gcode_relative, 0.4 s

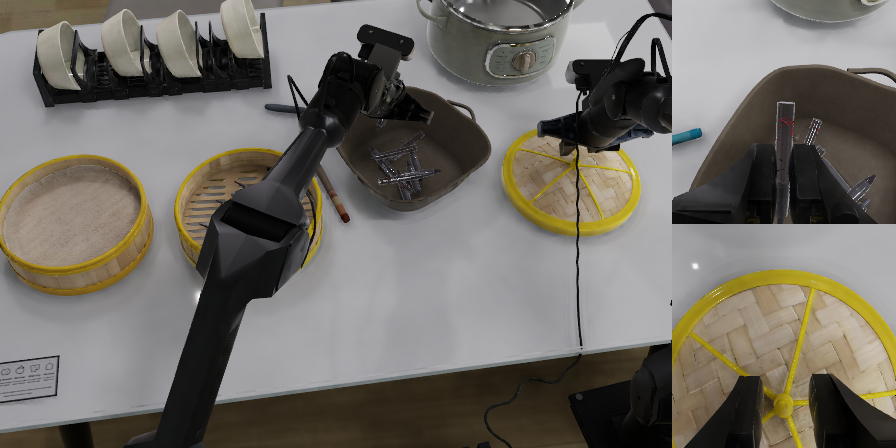R 431 -354 74, 44 -6 -90, -15 -99 -1, 24. L 522 -73 127, 54 -38 -75, -61 -79 -4, 6. Camera -298 165 966, 59 -12 -80, -18 -98 1

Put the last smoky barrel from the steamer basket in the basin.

T1 G91 G1 X0.0 Y0.0 Z0.0 A0.0 B0.0 C0.0 S23.8
T2 G91 G1 X0.4 Y0.8 Z-30.8 A0.9 B1.7 C0.0 S0.0
